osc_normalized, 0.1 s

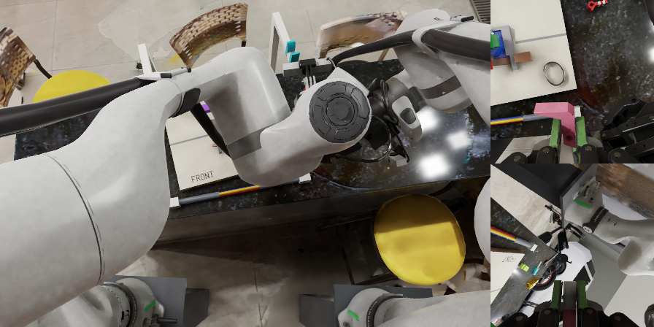R 330 -132 217, -53 76 -37, -59 -1 81, 13. L 374 -100 261, 36 -3 -93, 15 -98 9, 12. Camera 75 5 917, 32 2 -95, 4 -100 -1

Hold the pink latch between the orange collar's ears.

[0.000, 0.000, 0.000, 0.000, 0.000, 0.000, 1.00, 0.000, 0.000, 0.000, 0.000, 0.000, 0.000, 0.39]
